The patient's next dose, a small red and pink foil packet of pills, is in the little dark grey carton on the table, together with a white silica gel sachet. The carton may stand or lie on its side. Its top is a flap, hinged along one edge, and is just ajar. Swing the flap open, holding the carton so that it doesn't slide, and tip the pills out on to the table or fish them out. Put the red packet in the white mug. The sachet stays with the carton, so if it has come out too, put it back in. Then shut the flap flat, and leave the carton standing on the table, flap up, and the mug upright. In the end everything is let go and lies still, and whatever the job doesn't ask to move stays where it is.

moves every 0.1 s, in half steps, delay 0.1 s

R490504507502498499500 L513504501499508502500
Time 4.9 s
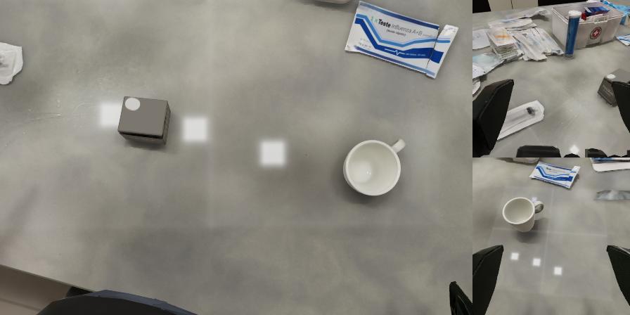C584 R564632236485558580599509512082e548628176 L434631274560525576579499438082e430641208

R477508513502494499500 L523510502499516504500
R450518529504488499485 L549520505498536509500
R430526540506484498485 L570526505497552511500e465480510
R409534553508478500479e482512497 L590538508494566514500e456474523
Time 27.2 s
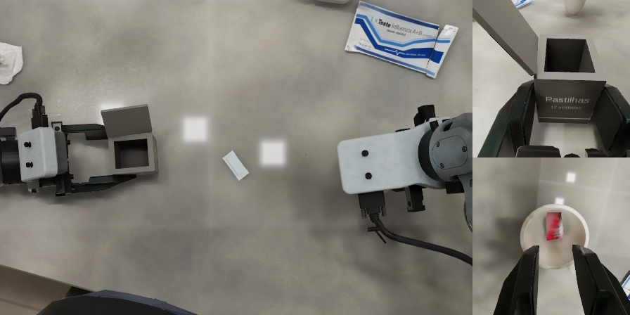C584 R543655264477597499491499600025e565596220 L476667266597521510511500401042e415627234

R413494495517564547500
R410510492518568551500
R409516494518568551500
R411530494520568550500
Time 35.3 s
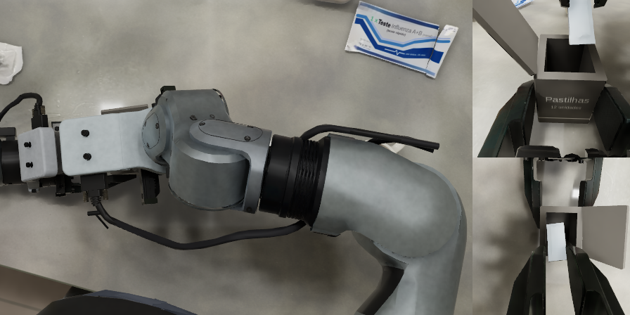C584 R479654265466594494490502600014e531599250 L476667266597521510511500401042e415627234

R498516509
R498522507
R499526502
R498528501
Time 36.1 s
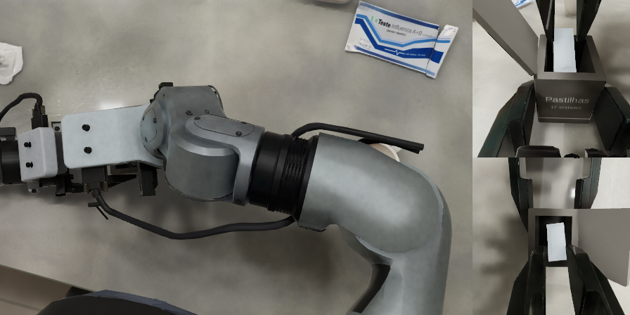C584 R478660267466594495490502600016e529602250 L476667266597521510511500401042e415627234

R501506498
R501504498
R501504496
R501504498
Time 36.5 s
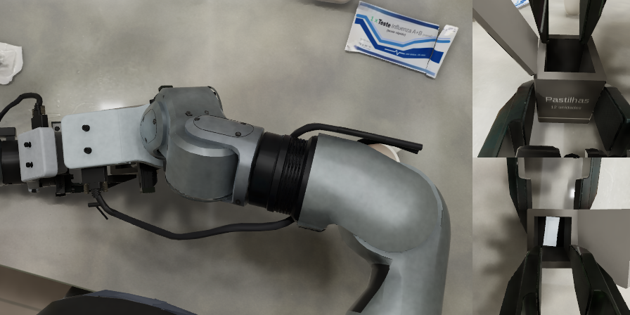C584 R478660267466594495491502600020e529602250 L476667266597521510511500401042e415627234

R501502498
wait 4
R500492500
R502482499
R500460508499504511500
R496440516500508521500
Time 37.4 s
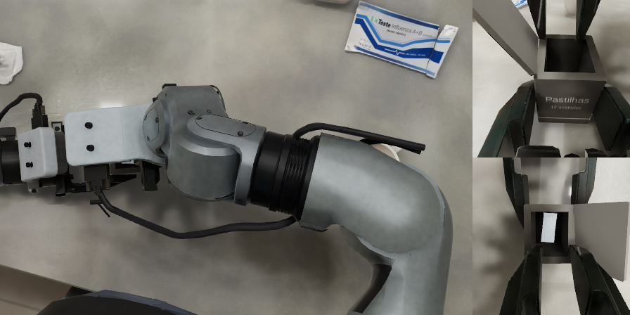C584 R479659268466594497492501600020e531602250 L476667266597521510511500401042e415627234

R489438536499516542488
R482440553500522558488
R482468561500522560491
R480488564502520551500
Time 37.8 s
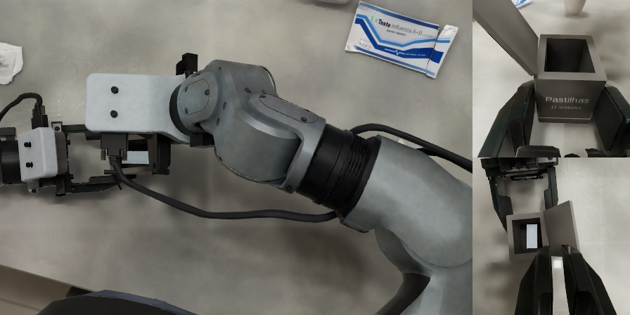C584 R479651275444583501504502600006e538603248 L476667266597521510511500401042e415627234

R485510544505510532496
R492524525507504517500
R495518491506500507500e509530487
R498510469
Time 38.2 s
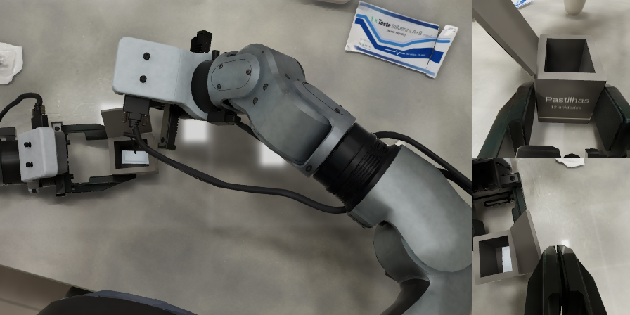C584 R478654281430571507513503599000e540610245 L476667266597521510510500401042e415627234

R497490453
R497480445
R496484443
R493492440499496504500
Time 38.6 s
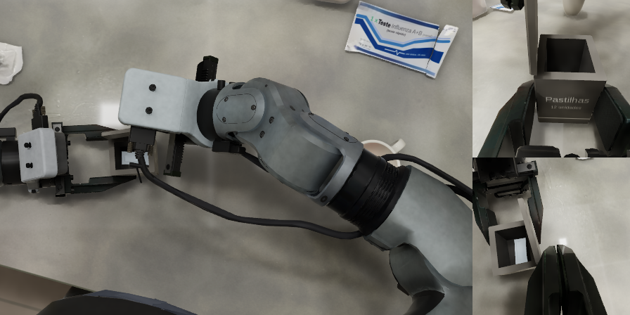C584 R479655274431572509513501599000e544613242 L476667265597521510510499401042e415627234

R492506450
R494516456
R494520471
R496522478
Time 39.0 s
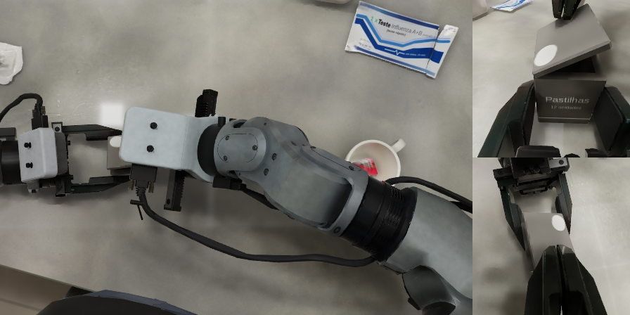C584 R479657267430571508513502599000e547615239 L476667265597521510510500401042e415627234

R494518487
R493516491
R496512493
R500514494
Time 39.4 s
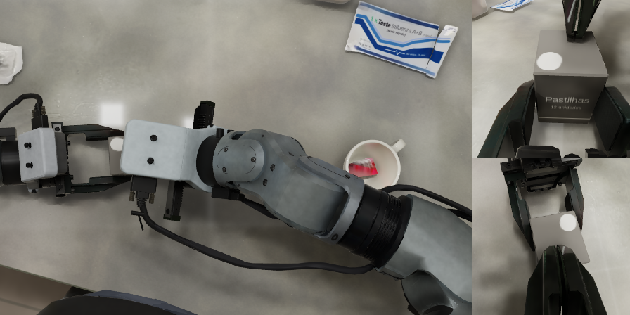C584 R478659265429570508512501599000e548617238 L476667265597521510510500401042e415627234

R502510493
R504508493
R506494492
R508480492
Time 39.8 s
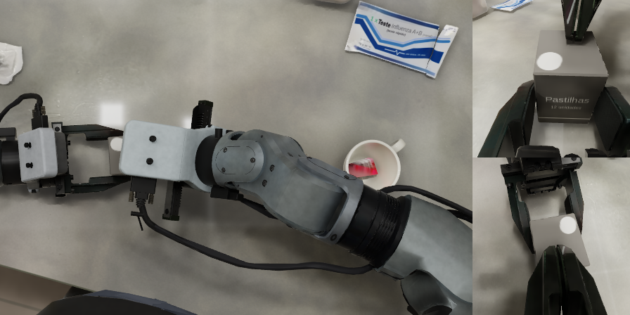C584 R478659265428569508512501599000e548617238 L476667265597521510510500401042e415627234

R509474493
R500468494
R496476493e500500500
R496486493e498506499
